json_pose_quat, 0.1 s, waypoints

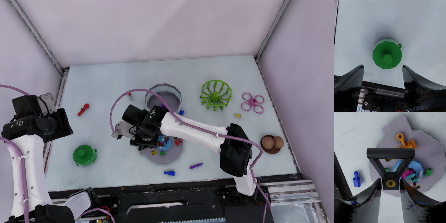R 213 67 128, 5 31 -95, 99 -10 2, 24. L 248 390 212, 49 12 -86, 25 -97 1, 55. Camera -91 5 923, 49 -2 -87, -7 -100 -1
{"right": {"position": [0.213, 0.067, 0.128], "rotation": [0.099, -0.731, -0.663, -0.126], "gripper": 0.024}, "left": {"position": [0.248, 0.390, 0.212], "rotation": [0.027, -0.957, -0.125, -0.260], "gripper": 0.055}}

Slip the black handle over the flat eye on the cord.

{"right": {"position": [0.216, 0.119, 0.094], "rotation": [0.108, -0.596, -0.791, -0.087], "gripper": 0.011}, "left": {"rotation": [0.027, -0.957, -0.126, -0.260], "gripper": 0.056}}
